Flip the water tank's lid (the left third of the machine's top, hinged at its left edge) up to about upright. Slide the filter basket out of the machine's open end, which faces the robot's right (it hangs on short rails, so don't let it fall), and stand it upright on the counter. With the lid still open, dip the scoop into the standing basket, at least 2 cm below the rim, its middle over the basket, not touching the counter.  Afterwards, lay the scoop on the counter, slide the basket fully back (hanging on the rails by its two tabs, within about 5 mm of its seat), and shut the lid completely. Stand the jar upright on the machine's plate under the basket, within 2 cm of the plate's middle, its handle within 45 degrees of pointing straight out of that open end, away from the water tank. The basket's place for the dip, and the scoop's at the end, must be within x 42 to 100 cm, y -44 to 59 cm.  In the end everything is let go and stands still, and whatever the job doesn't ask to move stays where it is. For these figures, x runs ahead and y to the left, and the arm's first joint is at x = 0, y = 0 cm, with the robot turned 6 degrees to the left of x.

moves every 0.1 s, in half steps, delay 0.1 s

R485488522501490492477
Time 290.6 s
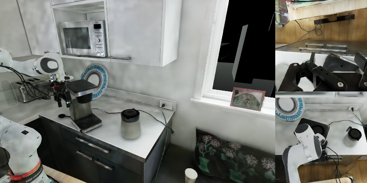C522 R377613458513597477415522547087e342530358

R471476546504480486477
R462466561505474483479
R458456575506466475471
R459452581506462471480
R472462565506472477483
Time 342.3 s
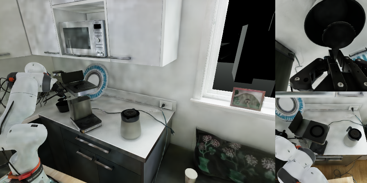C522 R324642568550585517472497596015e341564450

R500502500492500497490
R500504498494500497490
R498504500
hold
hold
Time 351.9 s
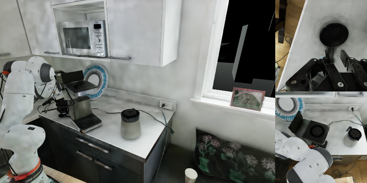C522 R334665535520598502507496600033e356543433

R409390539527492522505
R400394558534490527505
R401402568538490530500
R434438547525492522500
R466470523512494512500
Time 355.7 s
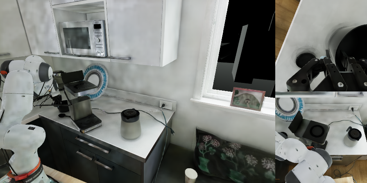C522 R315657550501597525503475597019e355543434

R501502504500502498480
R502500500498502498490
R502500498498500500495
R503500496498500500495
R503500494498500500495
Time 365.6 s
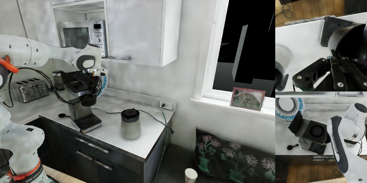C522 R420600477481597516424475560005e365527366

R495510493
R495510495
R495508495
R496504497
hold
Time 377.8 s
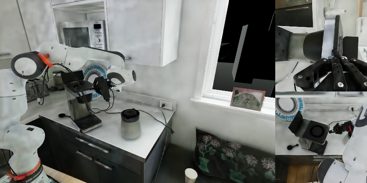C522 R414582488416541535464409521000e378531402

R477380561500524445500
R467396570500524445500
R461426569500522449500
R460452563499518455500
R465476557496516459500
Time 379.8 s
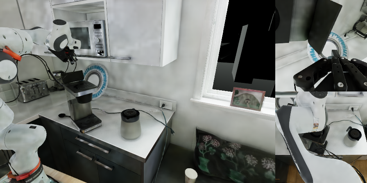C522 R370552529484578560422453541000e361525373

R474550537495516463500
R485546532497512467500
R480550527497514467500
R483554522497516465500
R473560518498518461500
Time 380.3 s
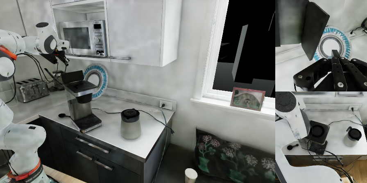C522 R357556532502579561420465548000e357525374

R487552518497512467500
R484554512497512467500
R487554506497514465500
R479558503498518461500
R491550505497512469500
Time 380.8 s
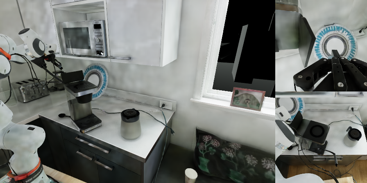C522 R344564531521576562419478555000e352525374

R502548484497514469500
R520546463495516467500
R523546443495520463500
R528536448495516467500
R539530453495516467500
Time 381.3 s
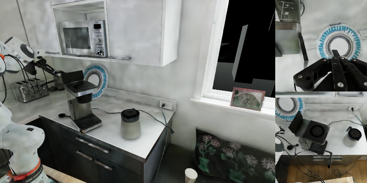C522 R335572525535572560421488560000e348526372

R554526464497516467500
R583518496496514473500e481502503
R603512526495510479500e490498525
R610500525494506485500
R603492516494502487500
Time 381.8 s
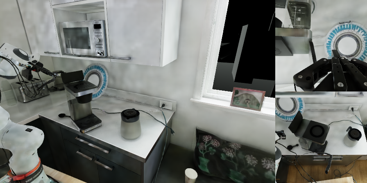C522 R342575522546567558425495566000e344527368

R585490499494498489500
R575488483494496489500
R571492472494496489500
R568496464493496491500
R567506460493496491500
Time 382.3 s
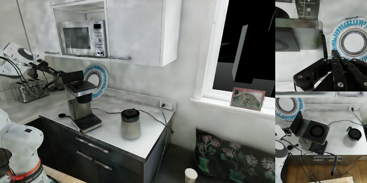C522 R350573519548566558426496567000e344528365

R567512460493496493500
R565522459491494493500
R563528461491494495500
R558536466491494495500
R555540470491494495500
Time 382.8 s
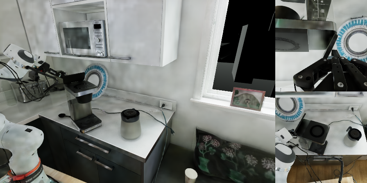C522 R357575512549565558426496567000e344530357

R546532479491494495500
R541532484491494495500
R538530488491494495500
R536530489491494495500
R533526493493494495500
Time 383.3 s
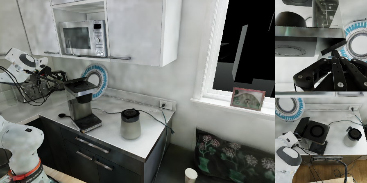C522 R360581509549566557426496567000e343531353

R531522497493494495500
R531520499493496493500
R530518501493496493500
R530518503493496493500
R530520503493496493500
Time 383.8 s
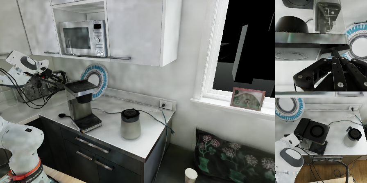C522 R360584508548566557425496566000e343532352

R530516503493496493500
R530512504495498493500
R530506504495498493500
R531502507495498493500
R531500507495498493500
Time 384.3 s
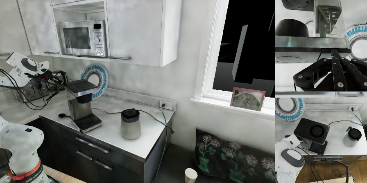C522 R360586507547567557425496566000e343532352

R531500507495498493500
R527502506495498493500
R523504506495498493500
R517508505495498495500
R507510505
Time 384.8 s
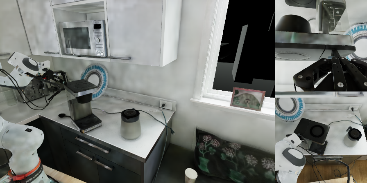C522 R364585507549566557425499566000e344532353

R499510504
R495510503
R495510503
R495510503
R495510503
R495510503
R496508501
R496508501
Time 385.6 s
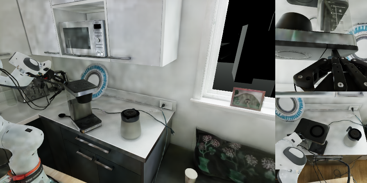C522 R365585508549566557424500565000e344531353

R496508499
R496510499
R498480500
R500452498499502504500
R520444491502514510514
R539434482506524515500
R561438473511534522508
R574444467515542524500
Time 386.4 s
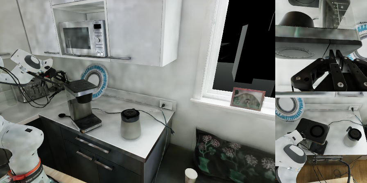C522 R369582507550569553430497571014e344531354

R581450462516548527500
R583452458518550527505
R582454456520550529510
R580454453520550529509
R580454451520550529509
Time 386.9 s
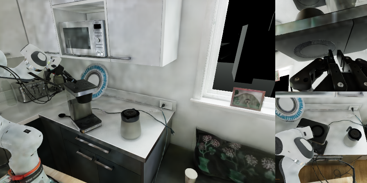C522 R386580503552574543454482587019e343531355

R578454451520550529505
R578456453520552529510
R578460453520552529506
R577464457520550529510
R579468459518550529505
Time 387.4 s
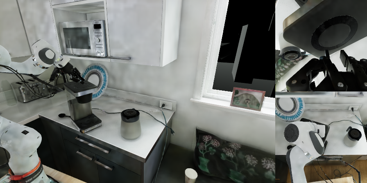C522 R403579495551579534486469594031e343530357

R578474465518550529510
R579478470518550529506
R579488475518550529511
R578494477518552531506
R578500481518552531511
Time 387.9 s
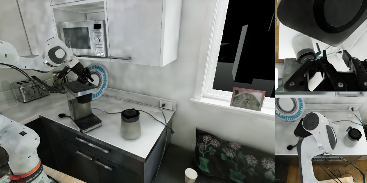C522 R420581489546585526519462591046e344529362

R577500483518552531506
R576506489518550529510
R576512493518550529505
R549500499515536520505
R550502504515536520506
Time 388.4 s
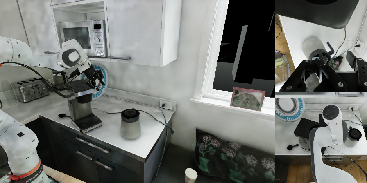C522 R436589486538590519550462578058e349526370

R551502508517540523506
R539492508516532517505
R551498508517536519500
R557506511519540521500
R545496511518532517500
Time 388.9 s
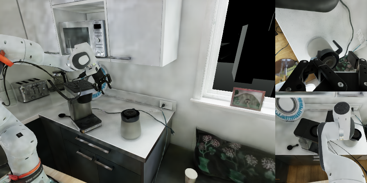C522 R445596485531594517569466564063e355525378

R554502514518534517505
R560506517517538519505
R546496519516532515505
R556502521518536517500
R561506521520540517500
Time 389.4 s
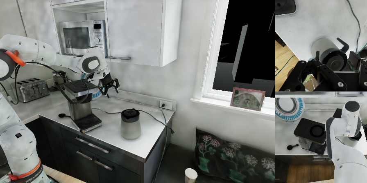C522 R455604485523596516583472548069e362525385

R550496520518532515500
R558502521518534515500
R563504524518538517500
R551496524516534515500
R561500523516536517500
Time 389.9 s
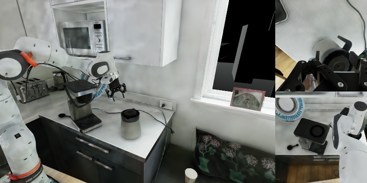C522 R466612485516597517594480529069e369526393

R567506524518540517500
R555496524516534515500
R559498523516534515500
R555496524516532515500
R553492526516532515500
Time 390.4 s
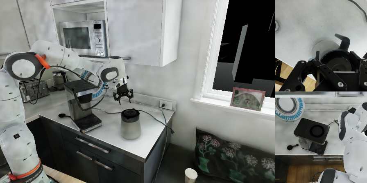C522 R476620486509598520599489509069e378529400

R539482524513524510500
R535478523511522508500
R527472522511520508500
R525470522511520508500
R521468519511518508500
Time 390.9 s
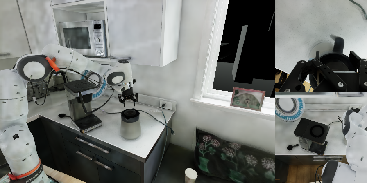C522 R483625488506597522600494497069e384533405

R520466517511516508500
R516466517509514507500
R514464516509514507500
R512464516509514507500
R510462516509512505500
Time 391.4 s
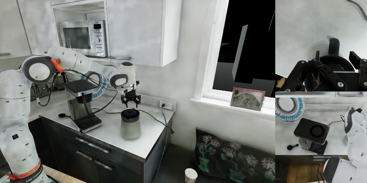C522 R487628488505597524599498490069e387534407

R504458515507508505500
R500454514508506503500
R498450516506506503500
R496450516506506503500
R494450513506504503500
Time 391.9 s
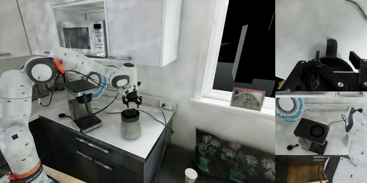C522 R488628488504597524599499487069e388535408

R494456511506504501500
R493468505
R492482499
R490492497
R492500497
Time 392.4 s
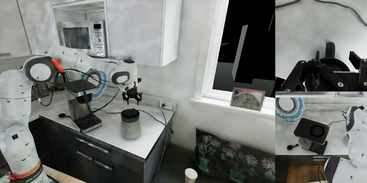C522 R488622490504596527599500486069e388535408

R494504497
R494506497
R496506497
R496504497
hold
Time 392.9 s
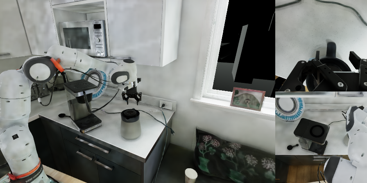C522 R487623490503596526599500486069e387535407

hold
hold
hold
hold
hold
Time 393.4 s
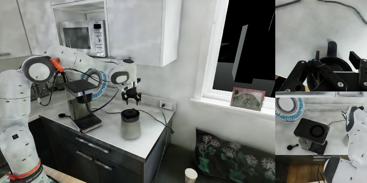C522 R487623490503596526599501486069e387534407

R504502501
R504502501
R506524511500504500500
R509546524500508500500
R510566530498510500494
R513582536494510501494
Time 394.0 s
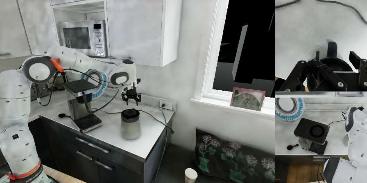C522 R487626491505596527599500483068e387535408

R513586532488508502492
R516580527483506504500
R519560519484502502500
R526546516484500502500
R526536512484500500500
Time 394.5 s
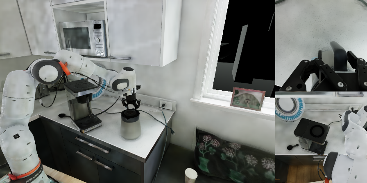C522 R485639495503598521598501480060e391539414

R525532508484500502500
R521528505486500502500
R517526505486500502500
R518524503486500502500
R516524502485498504500
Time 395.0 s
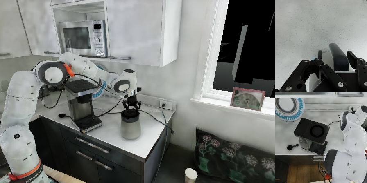C522 R487644496503599516598500479060e393542417

R516524502485498504500
R516520502487498504500
R516514500490500502500
R514508500490500502500
R514504500492500501500
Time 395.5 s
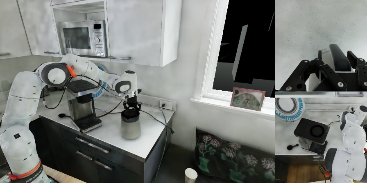C522 R487646496502599513598501479060e394543419

R512504500492498501500
R512504500492498501460
R512504502494498501460
R512502504496500501460
R510500503498500500460
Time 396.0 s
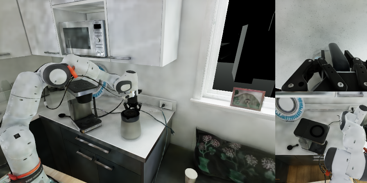C522 R488647496502599510598500480039e395544420

R504498503500500500461
R502500500500500500465
R500500500500500500465
R500500500500500500465
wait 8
R500492502
R499484506500498500490
R491484507500488500490
R482484509500480500490
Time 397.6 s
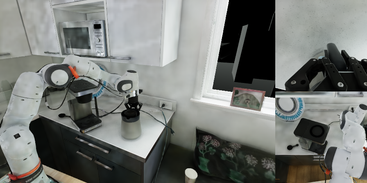C522 R489646496502600509598500480033e396545421

R472486510502468500490
R464488511502462500490
R452488507502452500490
R443488502502448502490
R436490494502444502490
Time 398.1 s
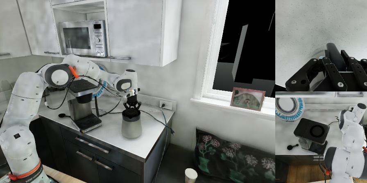C522 R485646499501600509600499501032e395545421

R431490488502442502490
R426492479501440504490
R425492473501440504490
R426494467501440504490
R427494463502440502490
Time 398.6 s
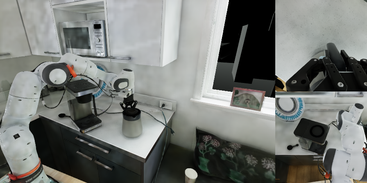C522 R477645500497600508594500534031e393542418

R427494459502440502490
R428496457502440502490
R430496453502440502490
R433496449502440502490
R435496446502440502490
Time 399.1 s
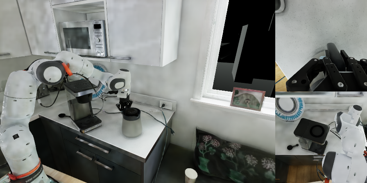C522 R469645496494600507577500564030e390539414

R438498444502440502490
R440498440502440502490
R443498439502440502490
R445498437502440500490
R447500435500440500490
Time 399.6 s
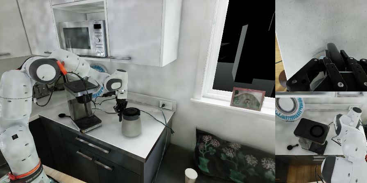C522 R462645489491600504551501586030e386535410

R451500434500440500490
R456500433502440500490
R460500429502440502490
R464500428502440502490
R468500428502440500490
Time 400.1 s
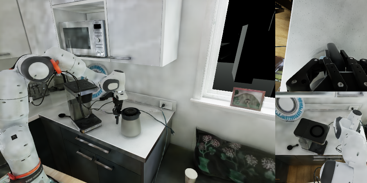C522 R458645481490600501519501598030e382532406

R470500431502442500490
R474500445502456500490
R475502450502460500490
R479504454502464500490
R480506459502466500490
